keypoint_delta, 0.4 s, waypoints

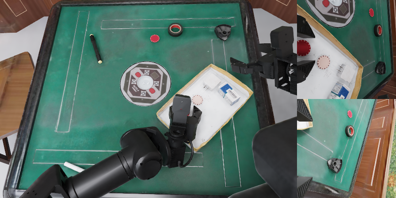R 281 730 516, -37 59 72, 89 0 46, 108. L 84 809 345, 16 70 70, 98 -1 -21, 49. Camera 848, -5 90 43, 100 6 0

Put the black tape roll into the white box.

L499475502539501493459500510
